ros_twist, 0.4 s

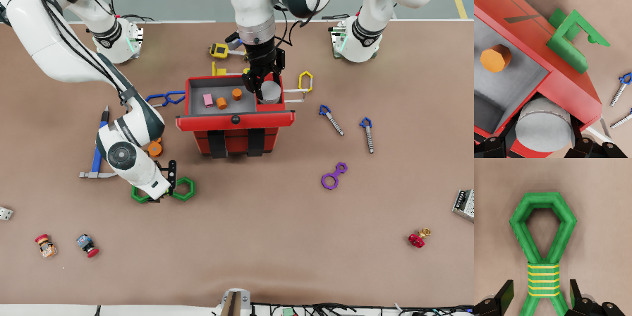R 627 -264 52, -1 0 -100, 100 6 -1, 70. L 401 104 332, 27 23 -94, -69 73 -2, 67. Camera 863 31 1039, -33 -2 -94, -1 100 -2

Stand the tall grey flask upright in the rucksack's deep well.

right_twist: {linear: {x: 0.000, y: 0.000, z: 0.000}, angular: {x: 0.00, y: 0.00, z: 0.00}}
right_gripper: {position: 0.070}
left_twist: {linear: {x: 0.001, y: 0.000, z: 0.000}, angular: {x: 0.00, y: 0.00, z: 0.00}}
left_gripper: {position: 0.027}
